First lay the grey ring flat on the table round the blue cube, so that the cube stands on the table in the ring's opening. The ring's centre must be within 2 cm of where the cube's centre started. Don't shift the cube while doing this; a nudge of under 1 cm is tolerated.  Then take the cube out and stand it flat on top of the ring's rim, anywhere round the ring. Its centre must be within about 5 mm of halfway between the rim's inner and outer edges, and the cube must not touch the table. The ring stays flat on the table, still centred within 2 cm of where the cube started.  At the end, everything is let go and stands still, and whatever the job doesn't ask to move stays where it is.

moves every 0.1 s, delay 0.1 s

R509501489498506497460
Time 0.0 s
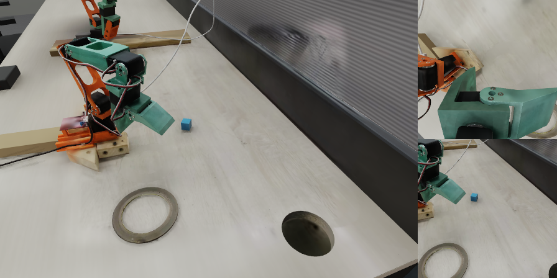C539 R460573349476596516413471539084

R519502478495513495460
R521504471494516494460
R519505469494516494479
R516505468494516495491
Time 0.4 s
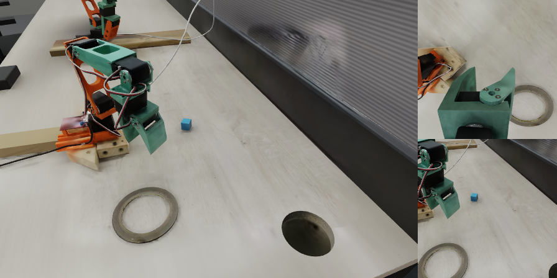C539 R466574342484598514418479553039

R514506466494517495500
R511507464494517495500
R508508463494516495500
R504506477496510497500
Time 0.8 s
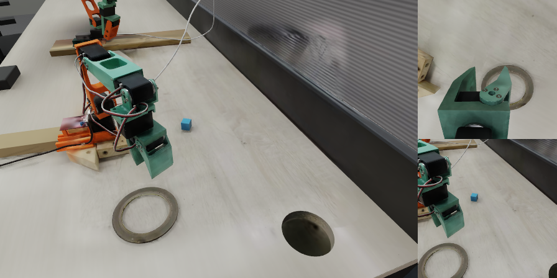C539 R472576328493599507430490571034

R502507478496509497500
R502508473495511496500
R500509474496512497500
R500508479496509498500
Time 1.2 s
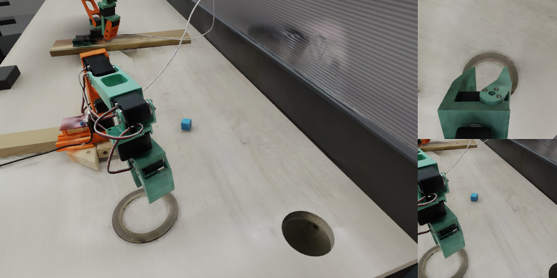C539 R473579319498600502439497580034

R499508483497507498500
R498507486498506499500
R498506488498506499500
R497505490498505499500
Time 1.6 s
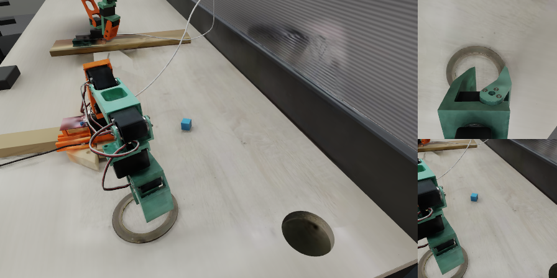C539 R474581313501600498446502584034

R498504491498504499500
R498504492499504499500
R498504493499504499500
R498504493499504499500
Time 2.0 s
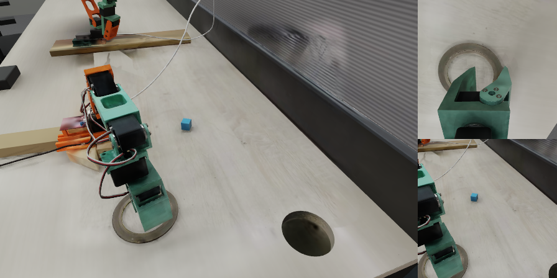C539 R474583310502600496449504586034

R498503493499503499500
R498503494499503500500
R498502496
R498501497
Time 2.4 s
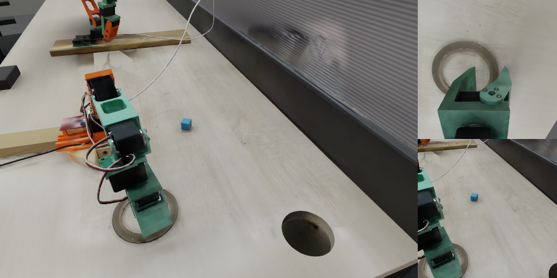C539 R474584308503600495450506586034

R498501498
R497502498
R497502499
R498501498
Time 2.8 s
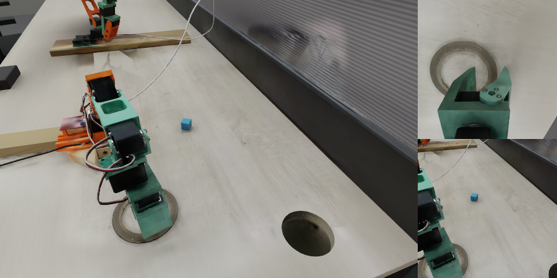C539 R474583308503600494451507587034

R499501499
hold
hold
hold
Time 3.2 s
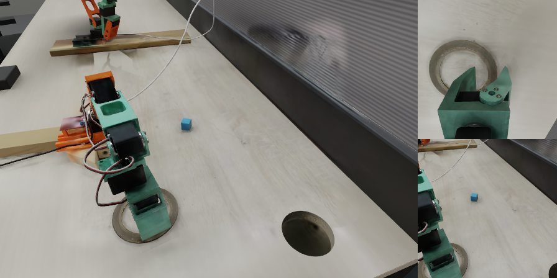C539 R473584307503600494452507587034

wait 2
R500506498
R501513497
R502514498
R501511499
R501509499
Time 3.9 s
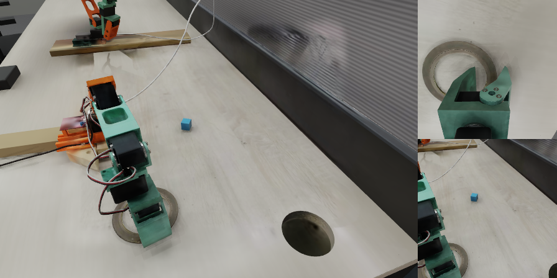C539 R474587306503600494452507588034

R501509500
R500508500501500501476
R500507501502500501476
R499507502502500501485
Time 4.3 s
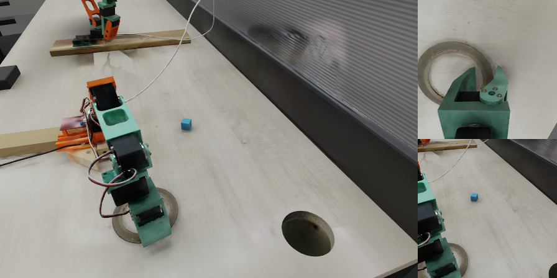C539 R474588305505599491452510587022

R499507504503499502493
R499507503503499502493
R498507503503500502493
R498500505503500502490
R497493506504499502490
R496488508503499502490
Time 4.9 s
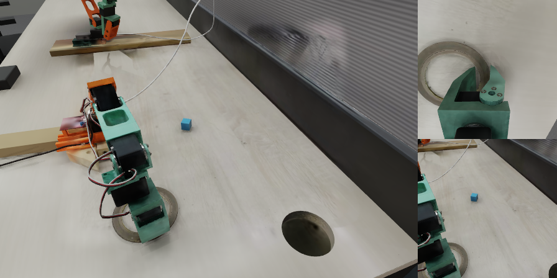C539 R474588305505599491452510587017

R496485509
R496480508
R497476507497500499490
R499481503496500498490
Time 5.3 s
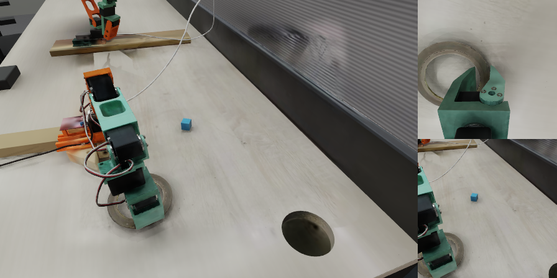C539 R472585310501600498452502588017

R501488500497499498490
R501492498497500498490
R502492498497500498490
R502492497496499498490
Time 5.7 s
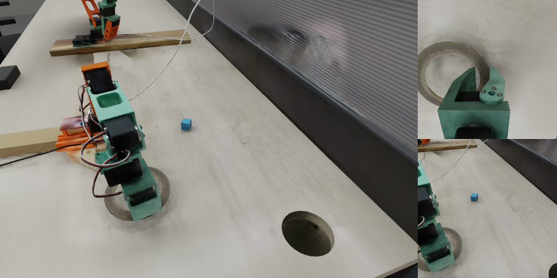C539 R471583311500600498452502588017

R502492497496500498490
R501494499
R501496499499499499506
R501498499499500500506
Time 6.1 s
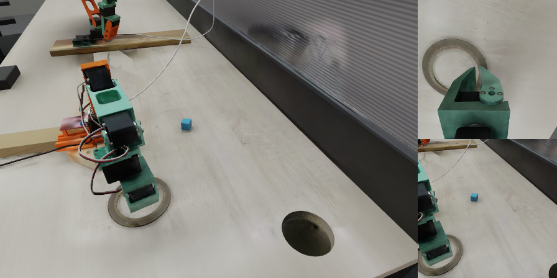C539 R471582311502600496452504588004

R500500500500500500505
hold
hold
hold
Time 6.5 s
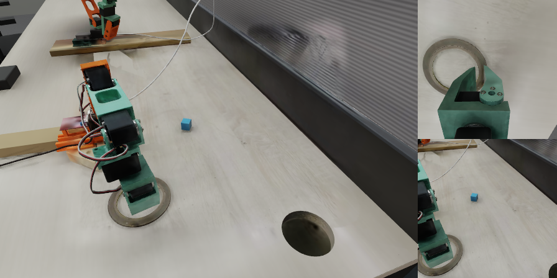C539 R471581311502600496452504588009

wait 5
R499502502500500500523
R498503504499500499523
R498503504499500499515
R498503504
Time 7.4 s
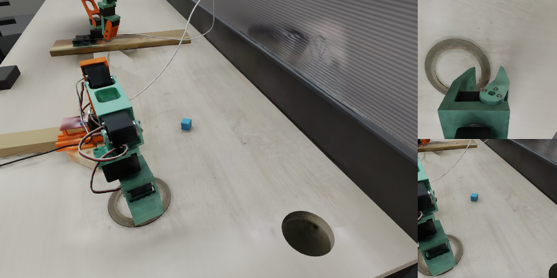C539 R471582312502600496452504588030

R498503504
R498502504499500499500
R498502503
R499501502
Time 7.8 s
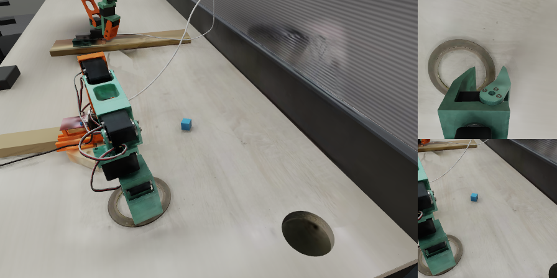C539 R470584313502600496452505588032

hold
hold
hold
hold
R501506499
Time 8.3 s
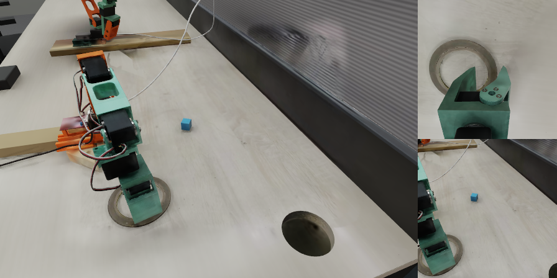C539 R470584314502600496452505588032

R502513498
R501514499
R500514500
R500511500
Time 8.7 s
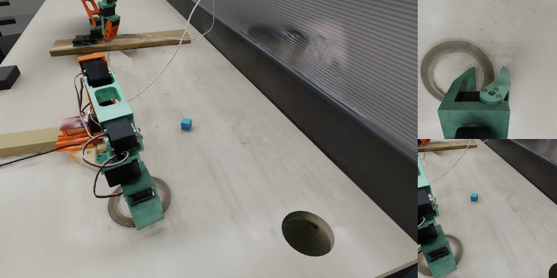C539 R470587313503600493452508588032

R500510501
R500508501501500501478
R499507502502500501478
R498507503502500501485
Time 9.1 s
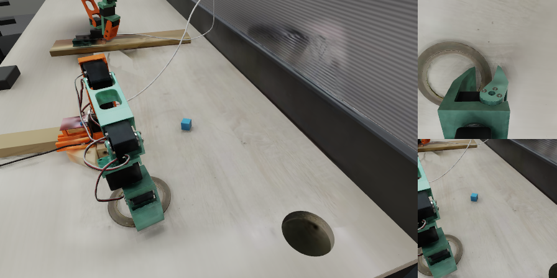C539 R471588311505599490453511587021

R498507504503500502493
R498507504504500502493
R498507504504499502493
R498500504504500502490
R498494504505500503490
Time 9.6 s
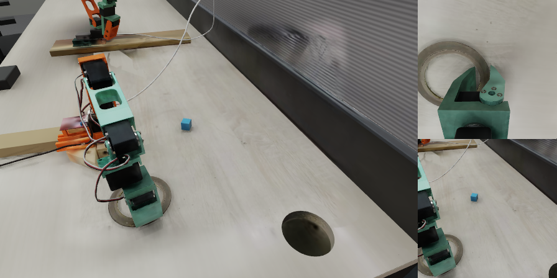C539 R471588311505599490453512587017

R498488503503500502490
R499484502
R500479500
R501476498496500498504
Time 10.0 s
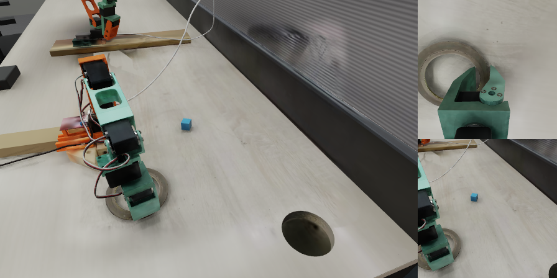C539 R469587314500600499452501588017

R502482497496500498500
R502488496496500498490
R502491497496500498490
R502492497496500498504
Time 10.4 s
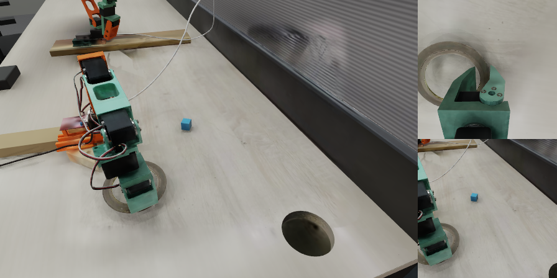C539 R469584315500600499452501588017

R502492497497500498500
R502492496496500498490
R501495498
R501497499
